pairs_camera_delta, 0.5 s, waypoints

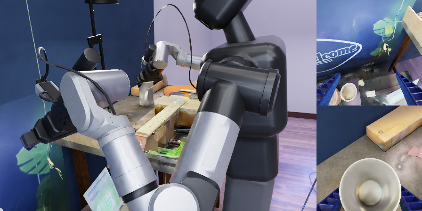R -69 -112 1432, -33 38 86, 90 -16 42, 81. L -290 91 680, -62 41 67, 63 -25 74, 103. Camera 502, 0 -94 -34

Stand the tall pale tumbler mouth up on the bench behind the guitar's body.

R: position x=-128 y=-14 z=-87 rotation rx=+0.2 ry=-32.6 rz=-10.4 grip=-21
